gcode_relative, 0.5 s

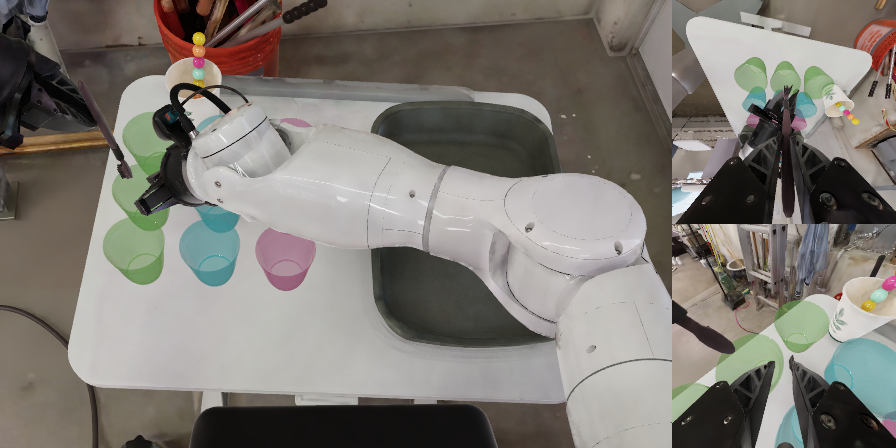R 519 207 70, 42 51 -75, 71 -70 -7, 17. L 486 251 237, 12 -61 -78, 99 15 3, 12. Camera -3 8 858, 50 -2 -87, 0 -100 3

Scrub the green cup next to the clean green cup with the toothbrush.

T1 G91 G1 X0.0 Y0.1 Z1.9 A0.0 B0.0 C0.0 S17.8
T2 G91 G1 X-1.6 Y0.2 Z-1.3 A0.1 B0.1 C0.0 S0.0
